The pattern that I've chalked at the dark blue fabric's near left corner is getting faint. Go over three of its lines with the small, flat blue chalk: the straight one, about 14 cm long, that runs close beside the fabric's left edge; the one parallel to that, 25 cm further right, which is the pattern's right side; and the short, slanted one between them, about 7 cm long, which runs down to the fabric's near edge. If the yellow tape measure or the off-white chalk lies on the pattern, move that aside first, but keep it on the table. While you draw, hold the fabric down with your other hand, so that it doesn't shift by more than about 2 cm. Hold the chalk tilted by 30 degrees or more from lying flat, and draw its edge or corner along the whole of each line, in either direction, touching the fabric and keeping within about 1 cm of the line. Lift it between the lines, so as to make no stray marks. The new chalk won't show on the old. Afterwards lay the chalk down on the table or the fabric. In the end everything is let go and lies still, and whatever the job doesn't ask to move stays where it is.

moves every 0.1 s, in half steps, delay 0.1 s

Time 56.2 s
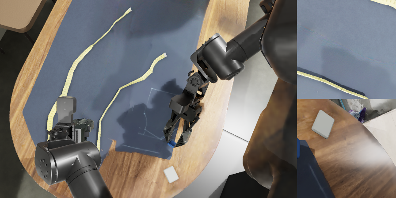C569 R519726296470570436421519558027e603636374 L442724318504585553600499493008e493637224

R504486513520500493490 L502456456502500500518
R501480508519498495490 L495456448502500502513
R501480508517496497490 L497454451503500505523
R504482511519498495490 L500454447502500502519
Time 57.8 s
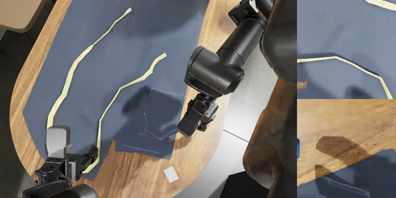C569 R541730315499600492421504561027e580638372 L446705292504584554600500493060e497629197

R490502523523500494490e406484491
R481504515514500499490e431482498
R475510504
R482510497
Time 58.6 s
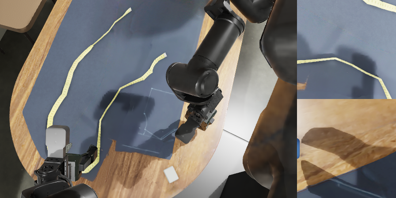C569 R542735318504600502421501561027e566634373 L445705292504584554600500493060e497629197

R483504495
R488500490
R488496488e482492501
R488496488e484492501
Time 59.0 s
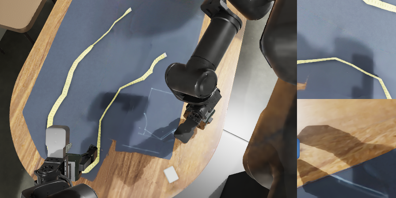C569 R542736319503600503421500561027e563632374 L445705292503584554600500493060e497629197

R487496492
R487496492
R487496492
R489496492
R489496492
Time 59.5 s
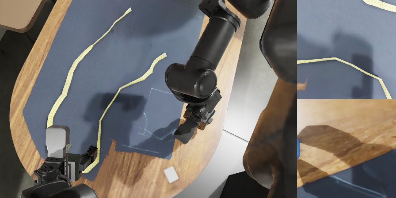C569 R541736318502600503421500561027e562631374 L445705292503584554600500493060e497629197

R493498495
R496498497
hold
hold
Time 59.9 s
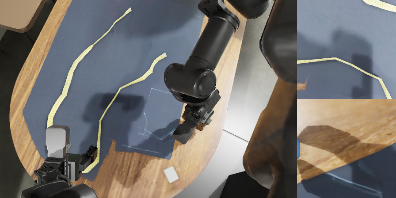C569 R540736318502600502421500561027e561631374 L445705292503584554600500493060e497629197

hold
R500500498500500500518
R500500500500500500518
R500500500500500500515
R500500500500500500506
hold
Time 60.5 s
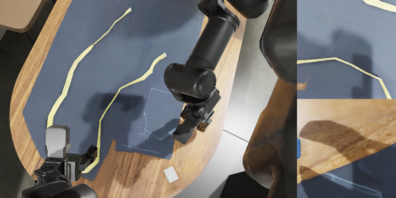C569 R540736318502600502421500561043e562631374 L445705292503584554600500493060e497629197

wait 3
R499464504
R499428508500502502500
R487426528488510512509
R487438546478516518509e556424606
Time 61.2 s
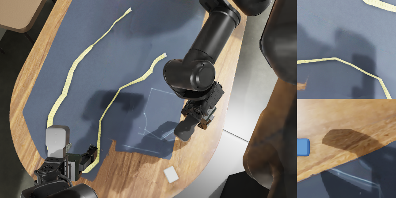C569 R539726318500600500422500562044e564628378 L445705292503584554600500493060e497629197

R487440571480520521515e573404611
R484440578482518521510
R494466554490510510507
R505490527
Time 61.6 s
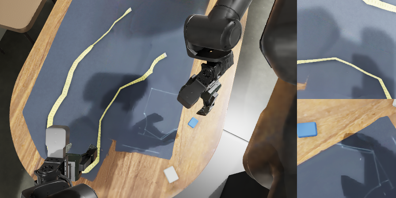C569 R536715328486598485430500571059e577614396 L445705292503584554600500493060e497629197

hold
hold
hold
hold
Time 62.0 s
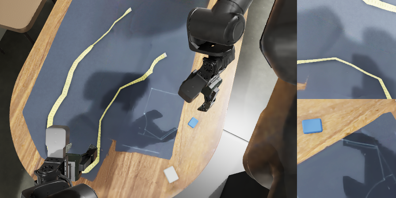C569 R536714330485598485430500571060e580612398 L445705292503584554600500493060e497629197

hold
hold
hold
hold
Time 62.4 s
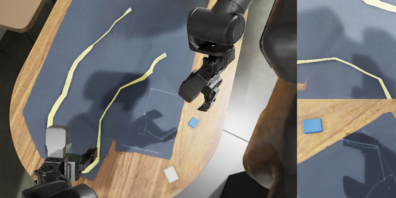C569 R536714330485598485430500572060e580612398 L445705292503584554600500493060e497629197

hold
hold
hold
hold
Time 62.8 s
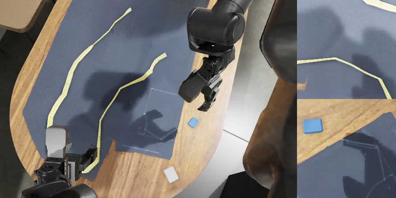C569 R536714330485598485430500572060e580612398 L445705292503584554600500493060e497629197

hold
hold
hold
hold
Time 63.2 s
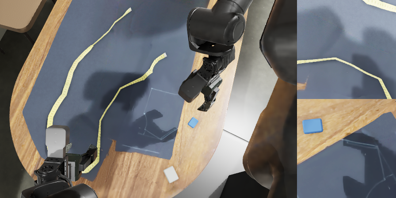C569 R536714330485598485430500572060e580612398 L445705292503584554600500493060e497629197

done
